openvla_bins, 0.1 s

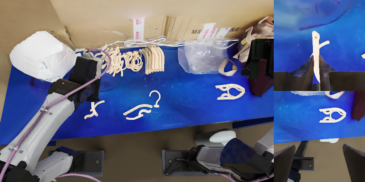R 358 -60 553, -3 -19 98, 100 -2 2, 87. L -171 13 751, 4 -11 99, 99 16 -2, 8. Camera 811, 0 -28 -96

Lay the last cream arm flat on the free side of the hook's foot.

128 128 128 128 128 128 255 150 131 127 125 136 150 3
